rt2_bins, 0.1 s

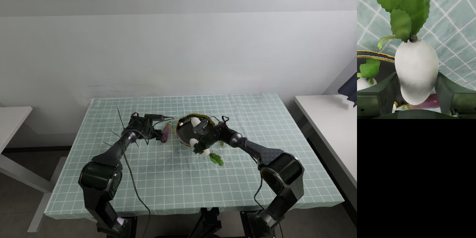R 334 -71 104, 23 24 -94, -68 74 2, 52. L 391 173 124, 32 -10 -94, 15 99 -5, 69. Camera -99 53 855, 64 -2 -77, -4 -100 0

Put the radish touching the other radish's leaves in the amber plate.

0 139 133 128 128 128 124 227 128 128 128 128 128 128 77
